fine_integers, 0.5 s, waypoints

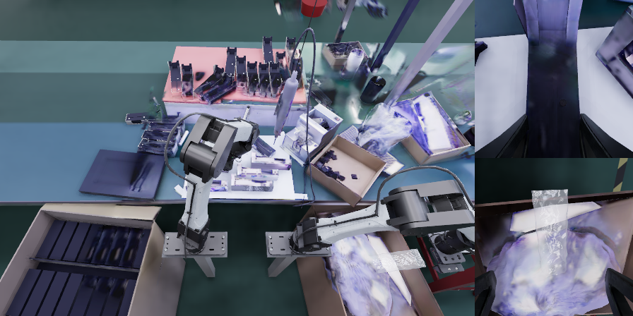R -24 -604 9, 1 -12 -99, -100 -8 0, 98. L 304 120 38, 11 60 -79, 99 -16 2, 44. Camera -197 44 843, 54 -2 -84, -1 -100 1
-2425,-60355,937,22445,-20718,1363,9753,30425,11999,3777,-20049,-17159,-7025,4412

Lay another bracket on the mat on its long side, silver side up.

-2420,-60351,960,22444,-20717,1371,9786,30009,12460,2827,-19911,-16734,-7180,3002
